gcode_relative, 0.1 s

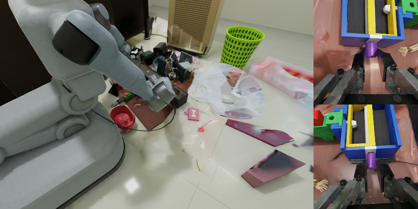R 408 99 39, -4 66 -75, 100 7 1, 15. L 398 254 39, -16 -56 -81, -97 -6 23, 19. Camera -97 -660 893, 43 53 -74, 77 -63 0

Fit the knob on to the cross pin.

T1 G91 G1 X0.0 Y0.4 Z0.1 A0.0 B0.0 C0.0 S0.0
T2 G91 G1 X0.1 Y0.6 Z-0.2 A0.0 B0.0 C0.0 S0.0
